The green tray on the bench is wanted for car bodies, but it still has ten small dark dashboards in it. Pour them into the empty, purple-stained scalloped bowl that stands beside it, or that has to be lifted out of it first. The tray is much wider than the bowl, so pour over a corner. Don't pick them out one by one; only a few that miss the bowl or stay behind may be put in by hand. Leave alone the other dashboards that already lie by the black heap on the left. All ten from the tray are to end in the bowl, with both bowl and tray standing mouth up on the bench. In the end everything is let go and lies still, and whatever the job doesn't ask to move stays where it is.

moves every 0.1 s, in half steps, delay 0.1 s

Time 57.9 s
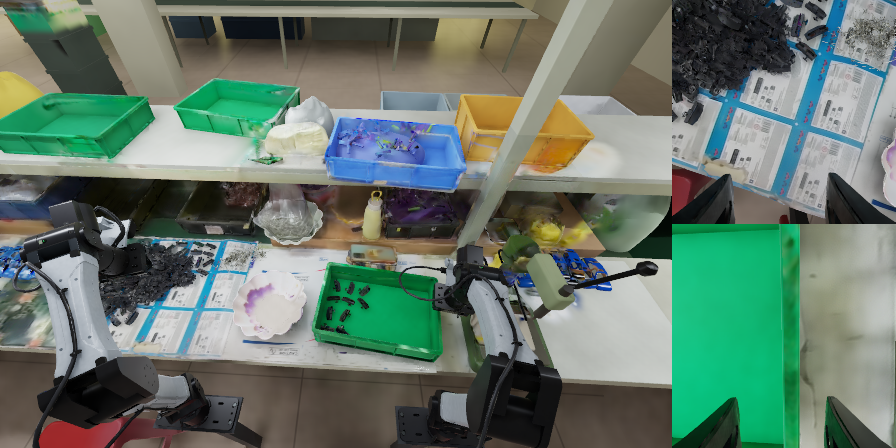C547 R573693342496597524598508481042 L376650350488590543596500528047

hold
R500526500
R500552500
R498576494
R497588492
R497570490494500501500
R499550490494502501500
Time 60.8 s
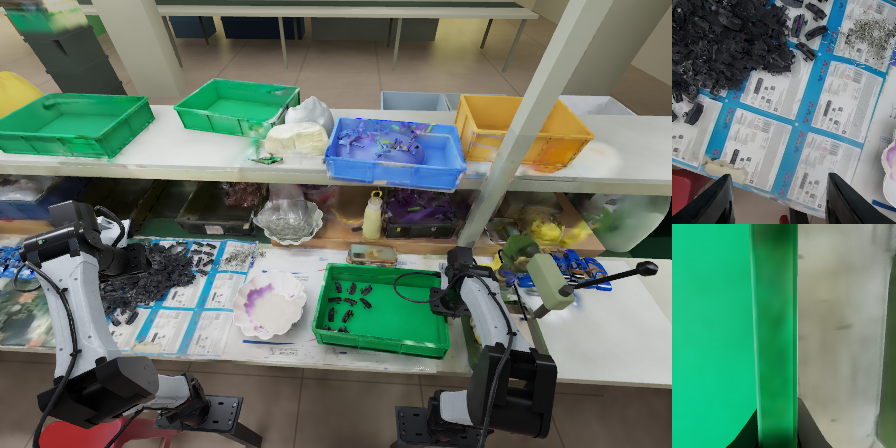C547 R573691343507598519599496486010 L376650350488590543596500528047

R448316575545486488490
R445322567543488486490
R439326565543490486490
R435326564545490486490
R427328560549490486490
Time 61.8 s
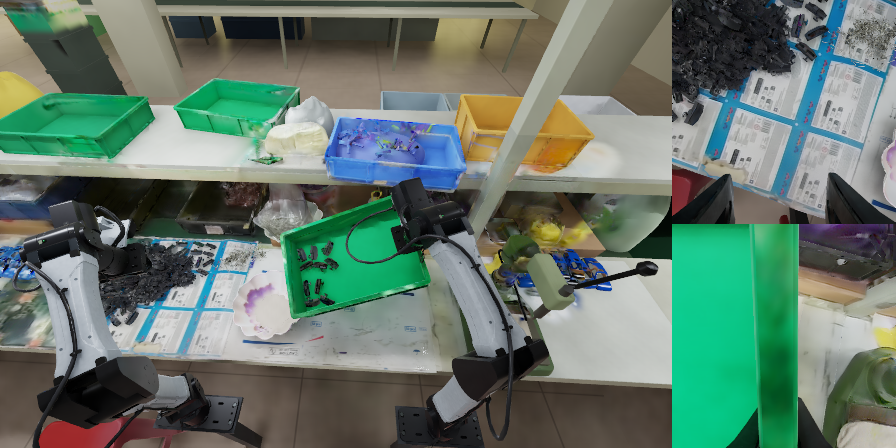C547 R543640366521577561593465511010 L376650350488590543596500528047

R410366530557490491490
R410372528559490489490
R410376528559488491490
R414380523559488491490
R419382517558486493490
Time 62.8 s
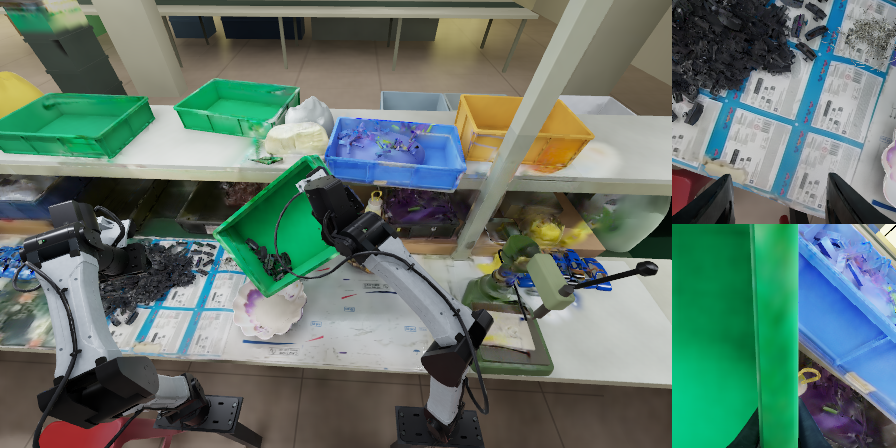C547 R497621382502530595576437518010 L376650350488590543596500528047

R500428478524496504490
R518422476521502512490
R528416476520506520490
R528412476520508524490
R528412476520508528490
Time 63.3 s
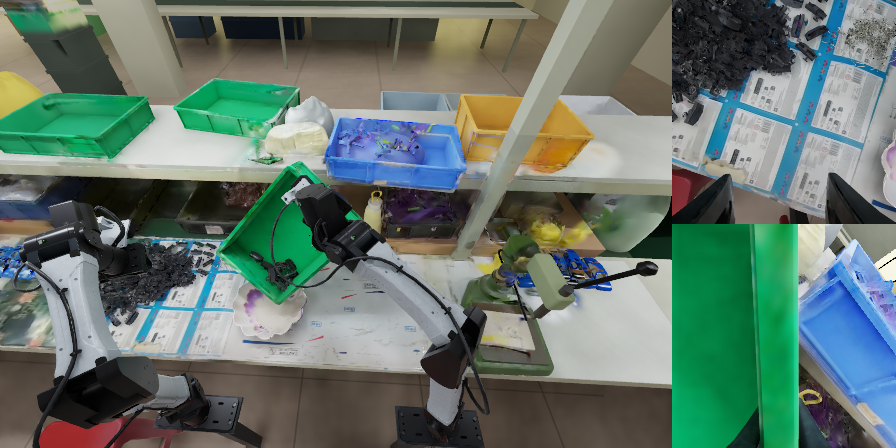C547 R493622382500528596567429521010 L376650350488590543596500528047

R528412476520508528490
R528418474518508527490
R528428476516506523490
R521442482511504517490
R511466491507502511490
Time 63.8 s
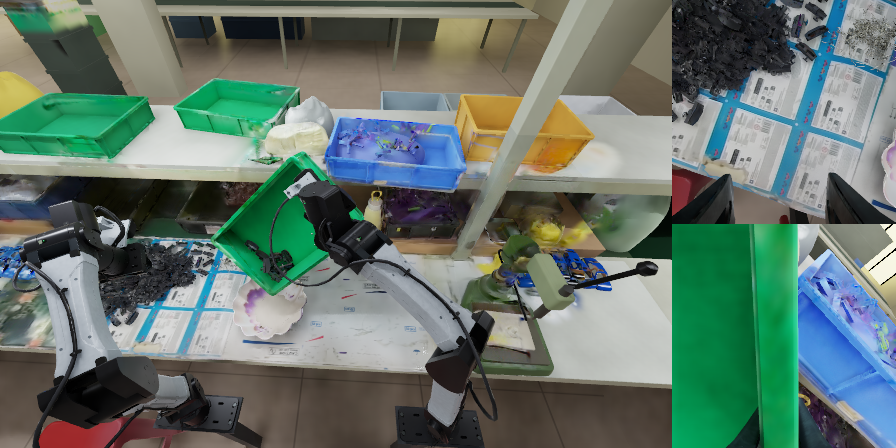C547 R496613380500520598575435513010 L376650350488590543596500528047

R502488498
R494502502
R494504502
R494504502
R480502504506494498490
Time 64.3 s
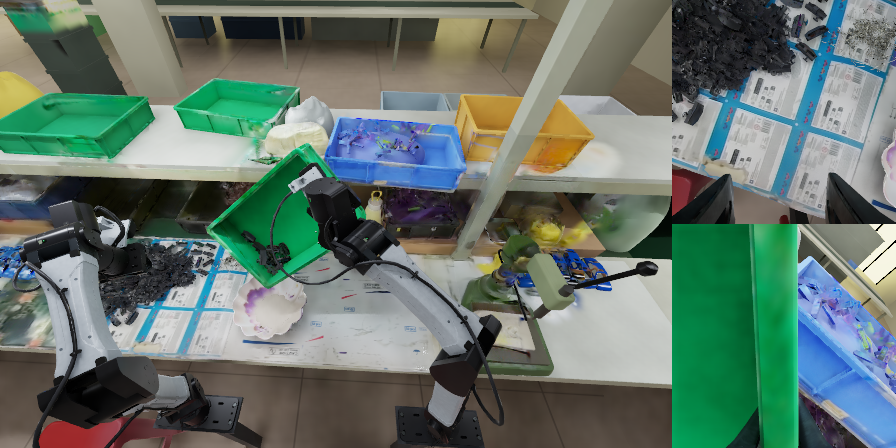C547 R497611379501519598576436512010 L376650350488590543596500528047

R466498503510488495490
R451506496517482491490
R443528491516476481490
R445544485516474473490
R448544478516472471490
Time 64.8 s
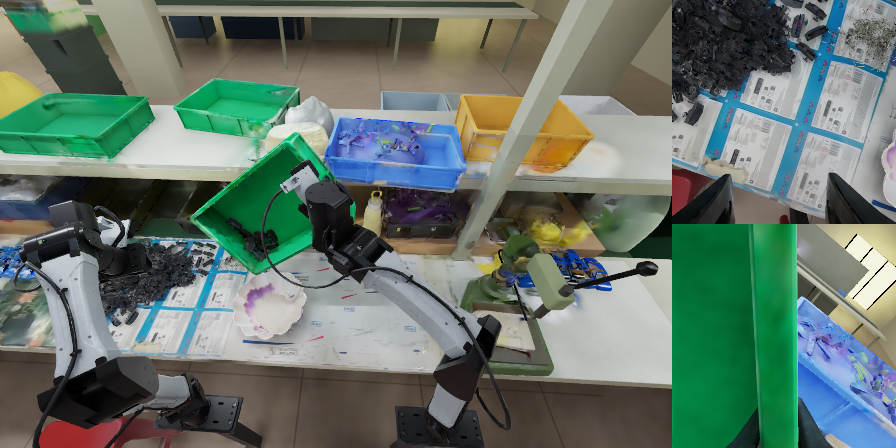C547 R490607379493503600578438507010 L376650350488590543596500528047

R459538471518472474490
R467530465520472478490
R473526462521472482490
R477526460521474484490
R479532460521474484490
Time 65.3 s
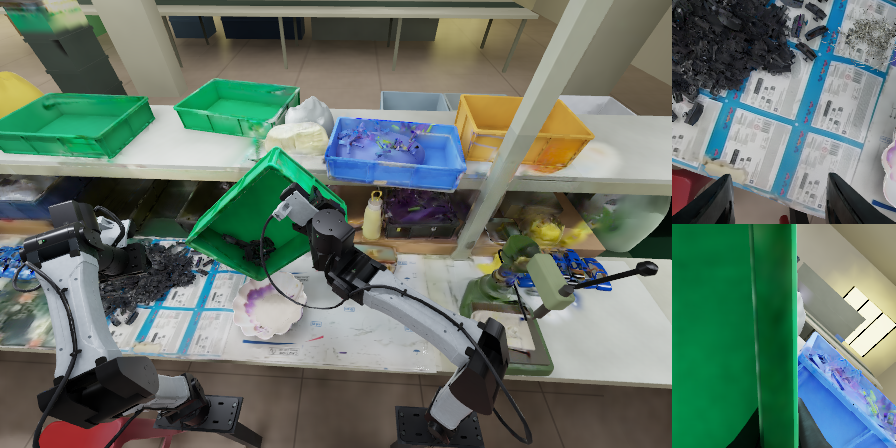C547 R485610373479487597574433507010 L376650350488590543596500528047

R478538458521474484490
R480542458521474484490
R482540455523474484490
R486540453523474484490
R490538453523474486490
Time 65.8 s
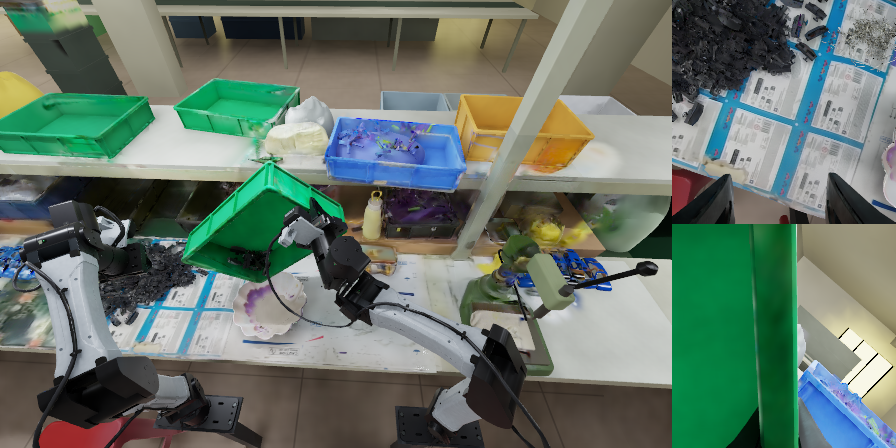C547 R484613366468473591573432505010 L376650350488590543596500528047

R492538451523474488490
R494538450523476488490
R496540452523476488490
R500542454525478488490
R500542454525480488490
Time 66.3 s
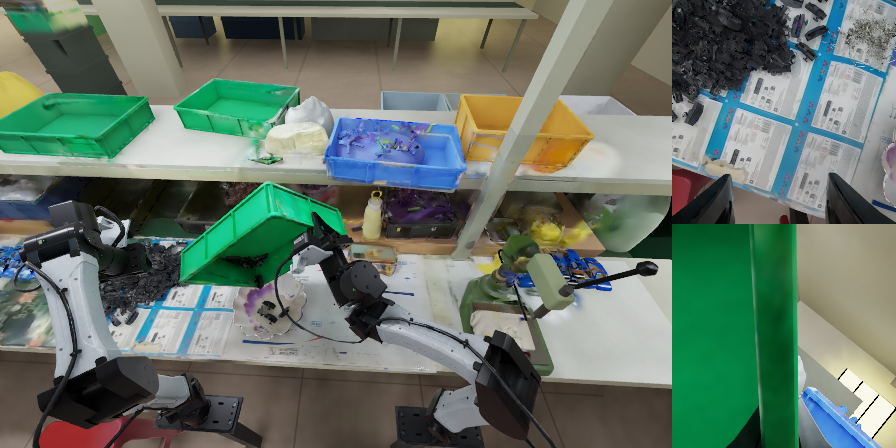C547 R485615358458457580575434504010 L376650350488590543596500528047

R502542454525482488490
R506542455523484488490
R510540457523486488490
R514538457525488488490
R516536456527488490490
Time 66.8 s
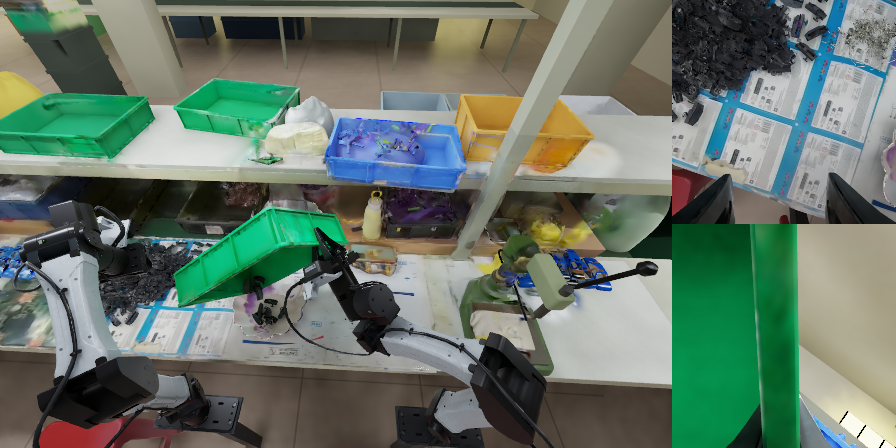C547 R487617348451443566577437502010 L376650350488590543596500528047

R513536461523492488490
R507538467519494486490
R502540482513500485490
R499538494507502485490
R500538502503506486490
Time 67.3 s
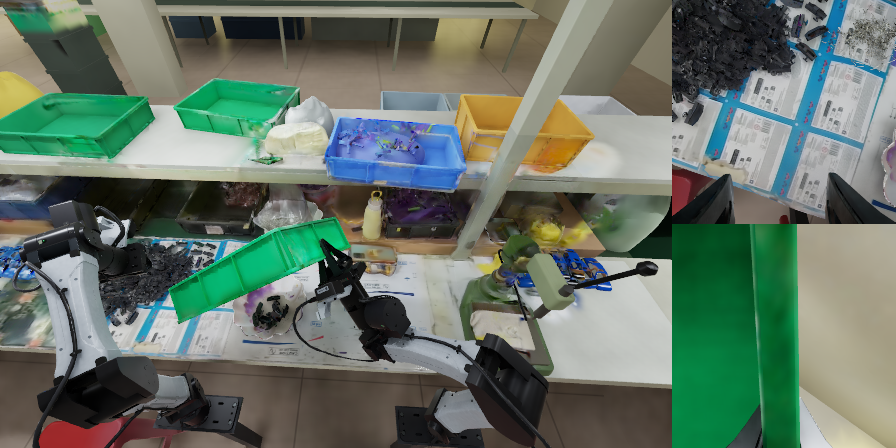C547 R489616341448434554579439501010 L376650350488590543596500528047

R501540506501508486490
R501540508501508486490
R501540508501510486490
R499534510499508486490
R499522508499506490490
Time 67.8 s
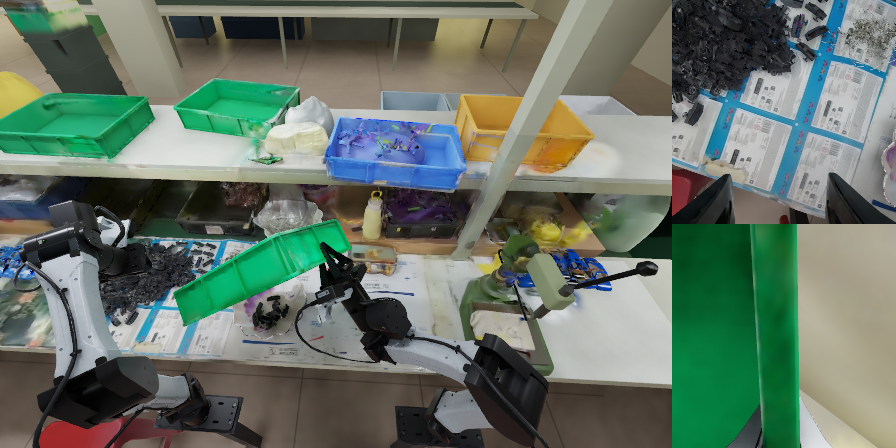C547 R489620342446436555576435499010 L376650350488590543596500528047

R498510504
R498506502
R498504500
R498504500
hold
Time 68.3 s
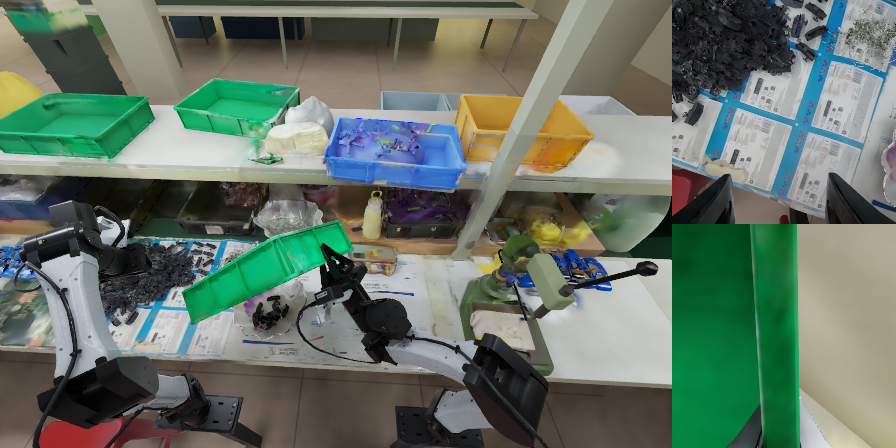C547 R490621342446437556575434498010 L376650350488590543596500528047

hold
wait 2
R493496515492502499490
R486490529484506495490
R479466556472514496490
R482420570468524503490
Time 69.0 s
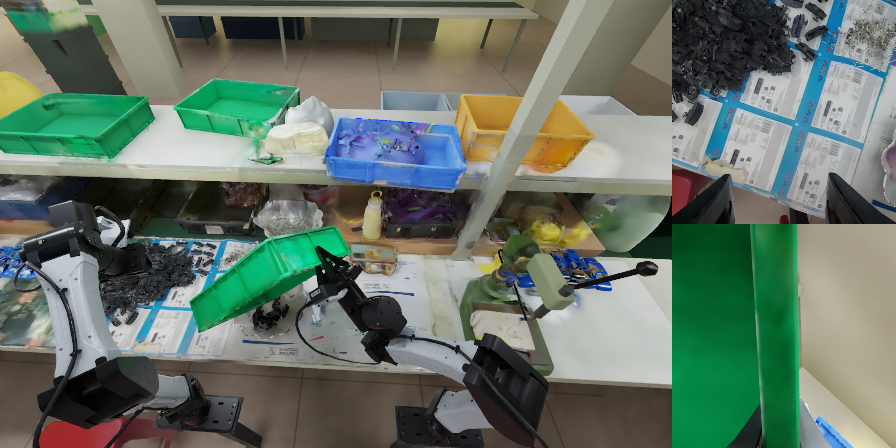C547 R484630348439454565564424506010 L376650350488590543596500528047

R492382575469534515490
R501382578467540517490
R503394580463544517490
R503412584459544516490
R515426579457548518490
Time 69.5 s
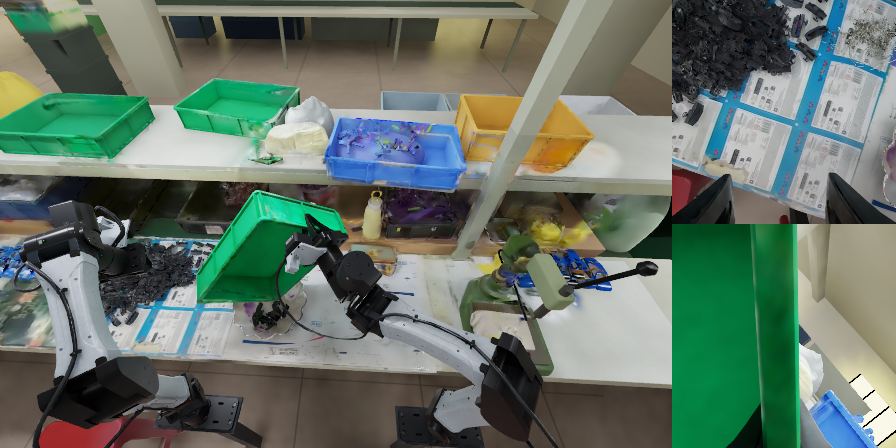C547 R481617365456481588560421513010 L376650350488590543596500528047

R526428570458548522490
R549428554460552529490
R566430543463552535490
R590444524465554541490
R607462513468556547490
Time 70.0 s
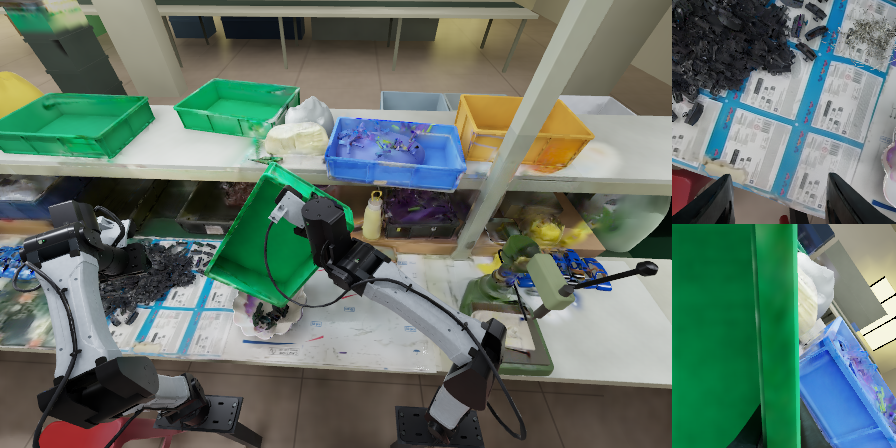C547 R488613375486516598561424522010 L376650350488590543596500528047

R629486501468560551490
R636500494470560553490
R641516484471558555490
R641528478473556557490
R636542472473550559490
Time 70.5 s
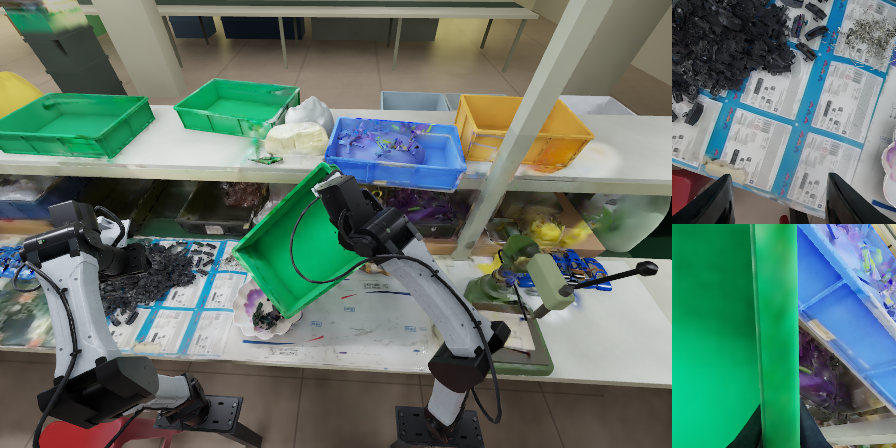C547 R518619371518546587577439516010 L376650350488590543596500528047

R630552465471544559490
R626562453471536559490
R618578446466532553490
R598606448462526549490
R580626451460520548490
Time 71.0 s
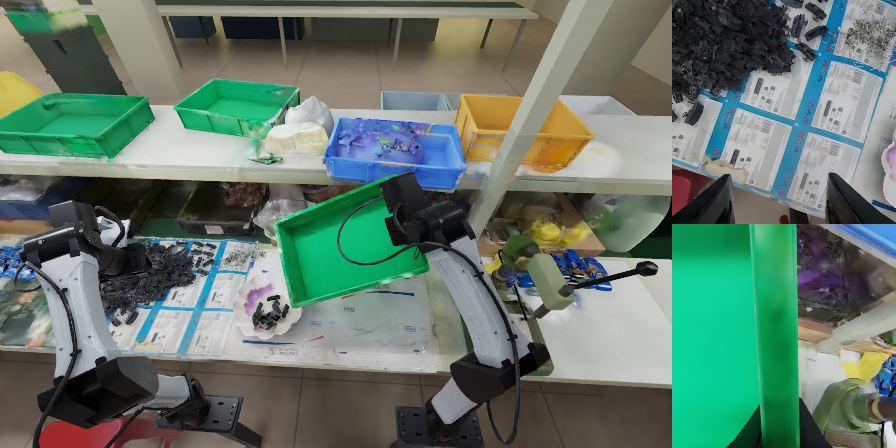C547 R550633363528569566593463500010 L376650350488590543596500528047

R562644453460516546490
R550646454462514547490
R536650451466510547490
R526652450468506549490
R512654447470502549490
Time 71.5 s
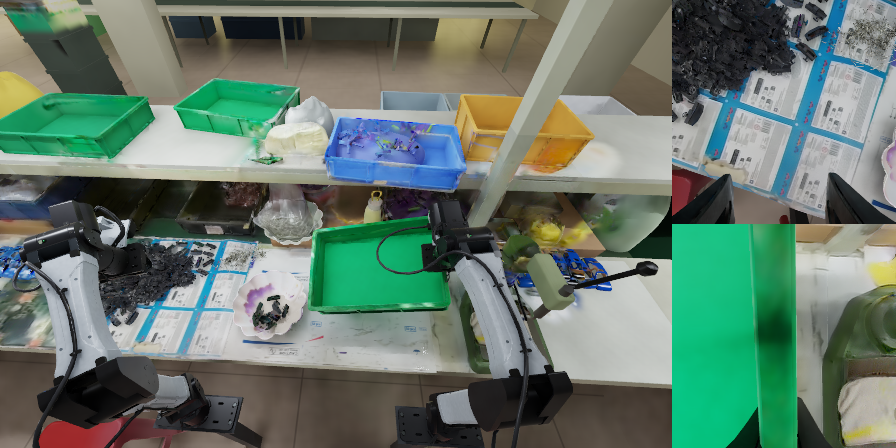C547 R569663354523588542597481487010 L376650350488590543596500528047

R502658448470500549490
R487660447474498546490
R479662448478496544490
R472640454483494540490
R467618461489494535490
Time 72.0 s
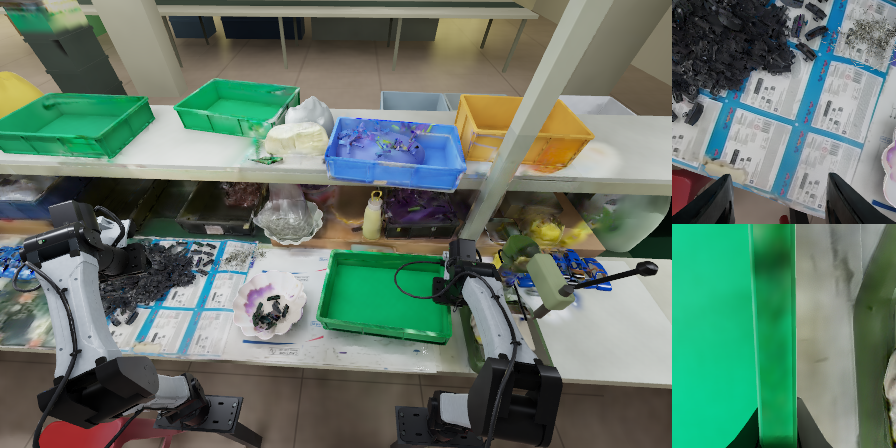C547 R577696344511596526598495479010 L376650350488590543596500528047

R462586475493492531490
R460570481494492527490
R466554483492492521490
R472546480489492517490
R476538480487492515490
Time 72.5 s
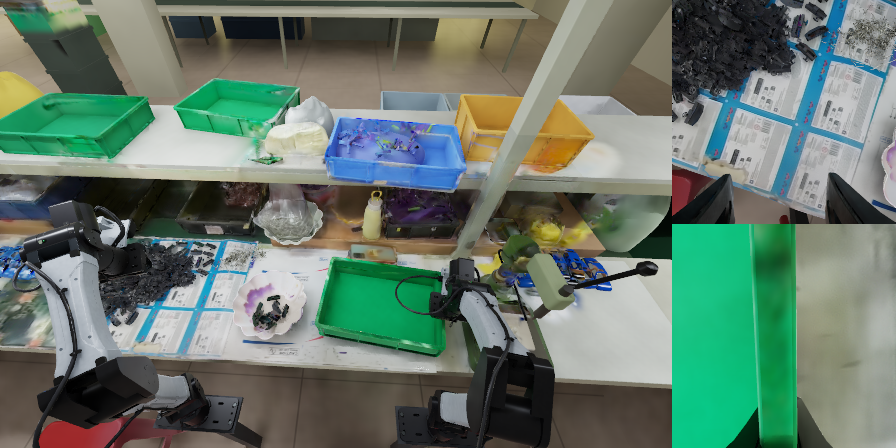C547 R575706343504596529598503479010 L376650350488590543596500528047

R478532480487492513490
R478530480487492513490
R478528482489492511490
R478528482489492511490
R478528482489492511490
R481524484489492511490
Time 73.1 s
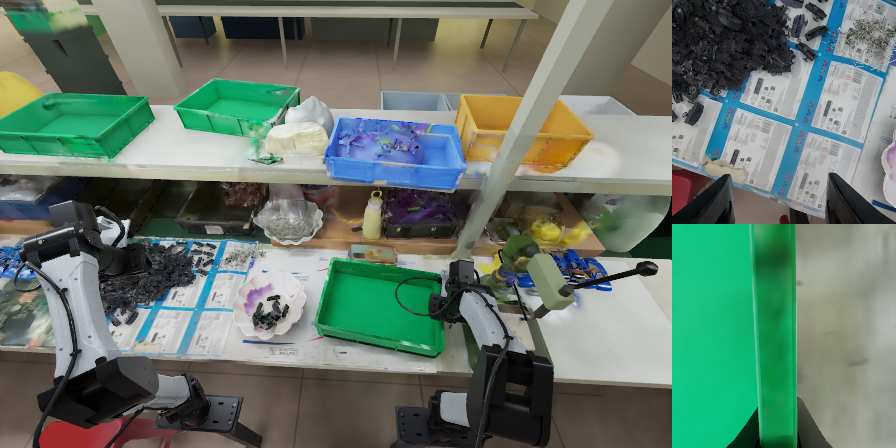C547 R574708342502596527598504478010 L376650350488590543596500528047

R485514489493494509490
R487506493497494506490
R492502495498496504490
R492504495
R494502497
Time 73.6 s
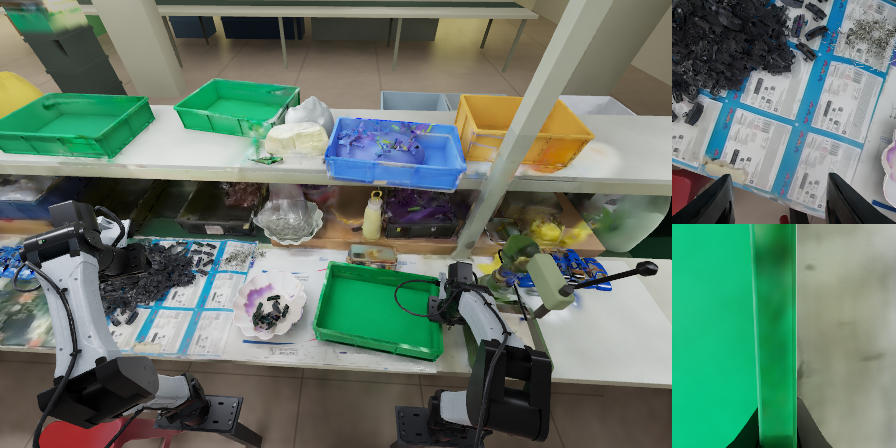C547 R573710341499597525598506480010 L376650350488590543596500528047

R494502497
R494502497
R496502498
R496502498
R496502498
R496502498
R496502498
R496502498
R496502498
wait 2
R498500498500500502532
R498500498500500502532
R506500499500500496522
R520496504499502486500
R524498502499504484500
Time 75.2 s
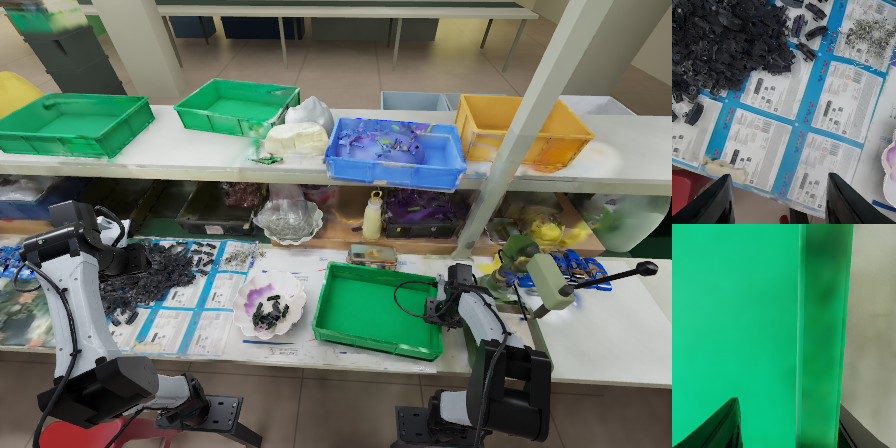C547 R569710340490597524597514482041 L376650350488590543596500528047

R526498502499504484500
R524480500499504486500
R520462498499504488500
R516426503503502492500
R515396511511502491500
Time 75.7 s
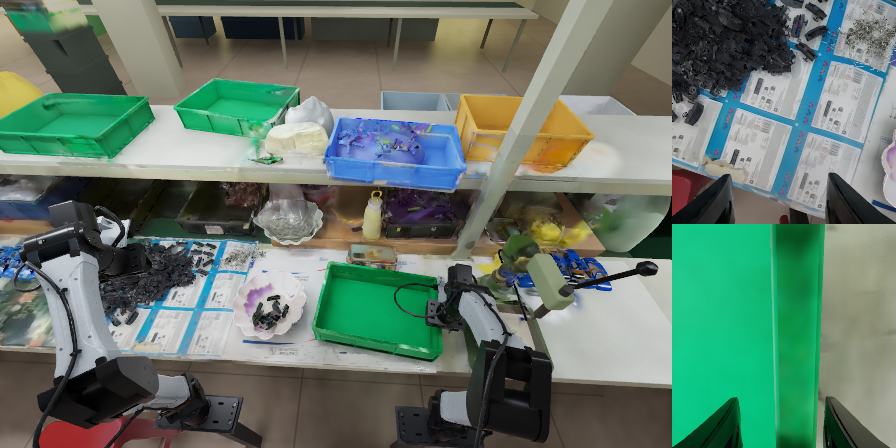C547 R570708337493598518598510481041 L376650350488590543596500528047

R513382515513500493500
R513382511511500493500
R513398511511500493500
R513412509511500493500
R513442509509500493500
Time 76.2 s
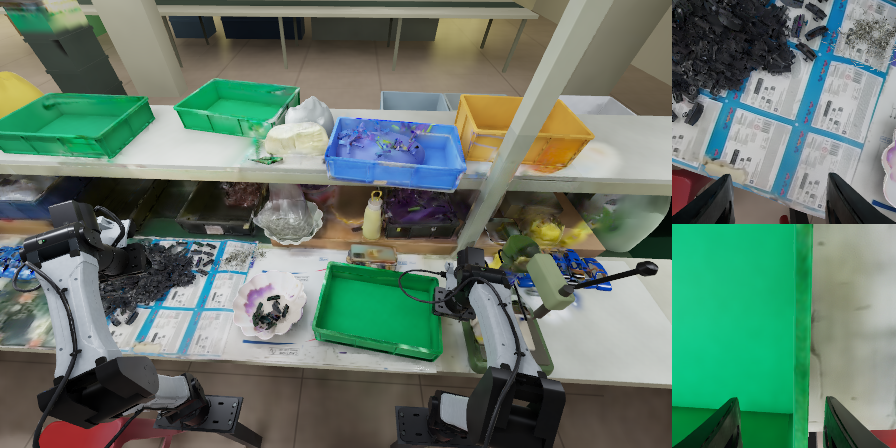C547 R570688336494598520598510481041 L376650350488590543596500528047

R513464511507500493500
R513480509505500494500
R513482507505500494500
R513482509505500494500
R513482509505500494500
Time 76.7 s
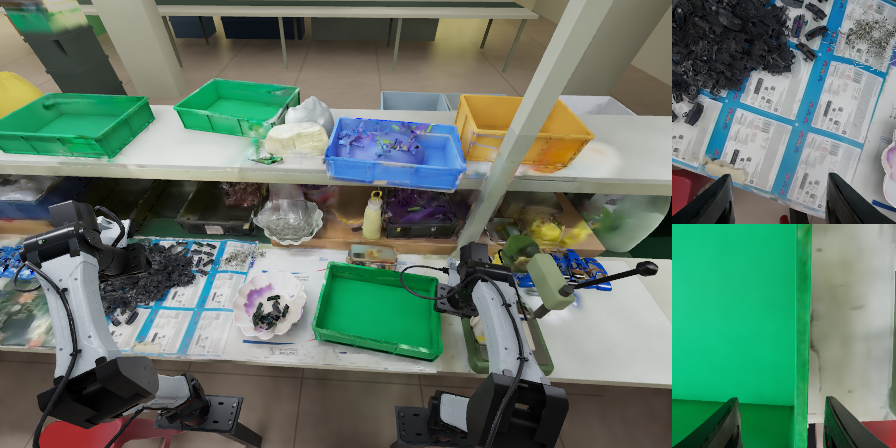C547 R571685337495597522598510481041 L376650350488589543596500528047

R511486507506500496500
R506492503
R502496502
R500496502
hold
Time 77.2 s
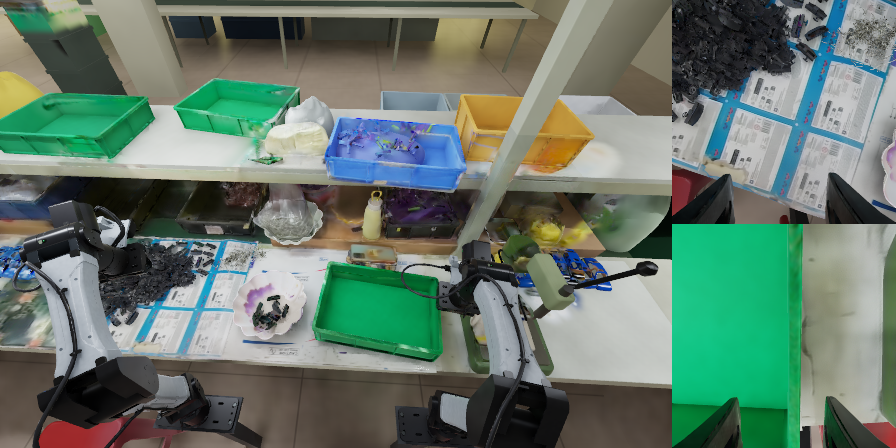C547 R572684337497597524598508481041 L376650350488589543596500528047

hold
hold
hold
hold
hold
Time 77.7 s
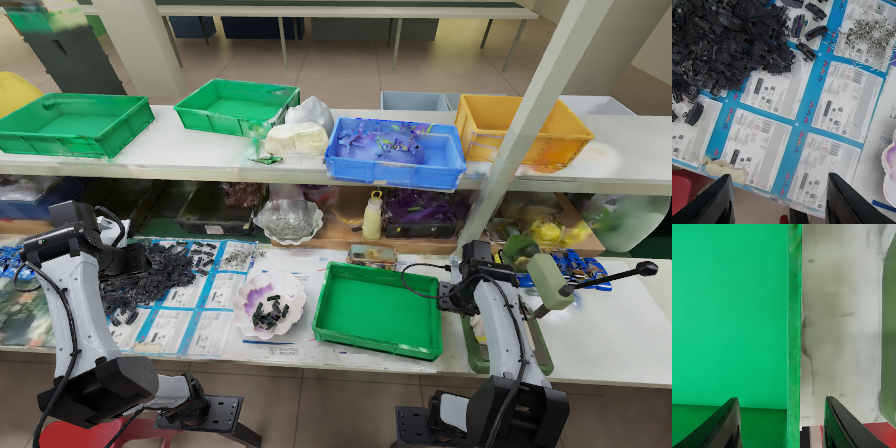C547 R572684337497597524598508481041 L376650350488589543596500528047

hold
hold
hold
hold
hold
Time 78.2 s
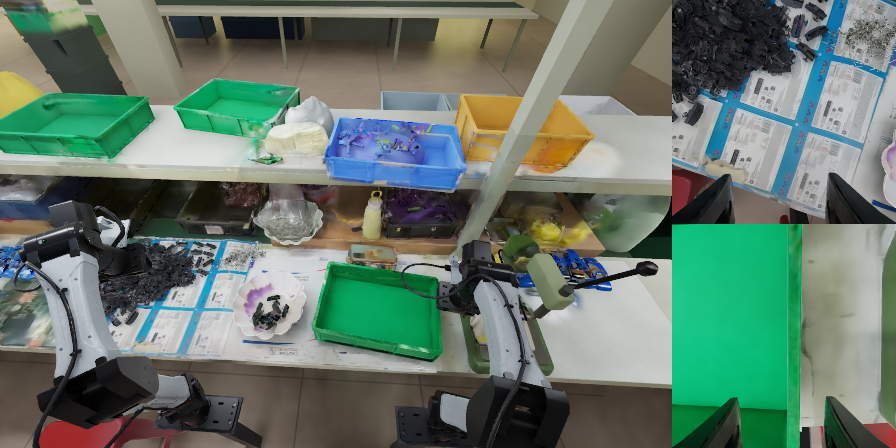C547 R572684337497597524598508481041 L376650350488589543596500528047

hold
hold
hold
